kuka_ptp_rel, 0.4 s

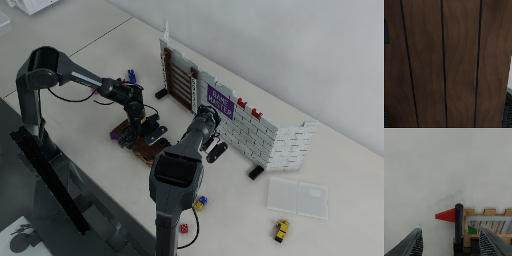R joints 29 112 -75 23 52 103, 323 -55 86, 1 33 -94, -100 -4 -2, 55. L joints -38 108 -60 -1 46 52, 255 104 26, 0 0 -100, -100 -3 0, 87. Camera -108 -512 1010, 43 43 -79, 70 -71 -1

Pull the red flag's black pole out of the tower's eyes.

R: PTP_REL {A1 2.34, A2 3.52, A3 2.22, A4 2.34, A5 -7.61, A6 -1.86}
R: GRIP(54.4)
L: GRIP(46.3)
